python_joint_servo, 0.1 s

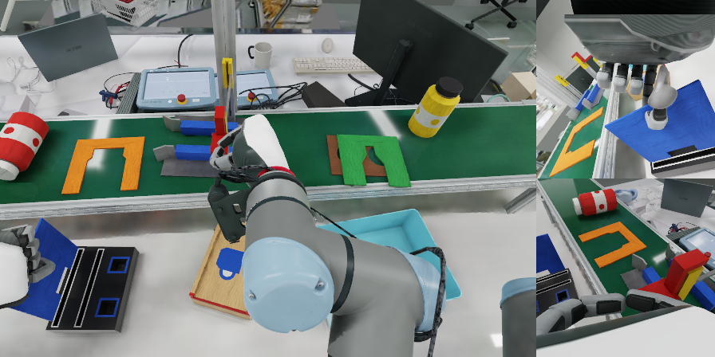R joints 24 -44 120 -106 -315 -192, 553 65 375, 42 77 -48, 88 -47 0, 0, tips -24 112 197, -22 128 202, -33 93 138, -54 91 136, -77 93 132. L joints -56 -76 -107 -198 231 -30, 403 438 210, 50 7 -86, 4 -100 -6, 3, tips 4 119 189, 7 138 192, 21 107 130, 41 110 127, 63 116 119. Camera 182 11 825, 56 -6 -83, -4 -100 5
right.servo_j([0.417, -0.769, 2.101, -1.859, -5.502, -3.344])
right.gripper.move(0.000)
right.move_thumb(-0.024, 0.112, 0.197)
right.move_index(-0.022, 0.128, 0.202)
right.move_middle(-0.033, 0.093, 0.138)
right.move_ring(-0.054, 0.091, 0.136)
right.move_little(-0.077, 0.093, 0.132)
left.servo_j([-0.984, -1.325, -1.871, -3.461, 4.029, -0.516])
left.gripper.move(0.003)
left.move_thumb(0.004, 0.119, 0.189)
left.move_index(0.007, 0.138, 0.192)
left.move_middle(0.021, 0.107, 0.130)
left.move_ring(0.041, 0.110, 0.127)
left.move_little(0.063, 0.116, 0.119)

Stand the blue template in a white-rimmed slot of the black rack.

right.move_index(-0.022, 0.127, 0.202)
left.servo_j([-0.983, -1.323, -1.868, -3.464, 4.029, -0.512])
left.gripper.move(0.000)
left.move_thumb(0.004, 0.118, 0.189)
left.move_index(0.007, 0.138, 0.191)
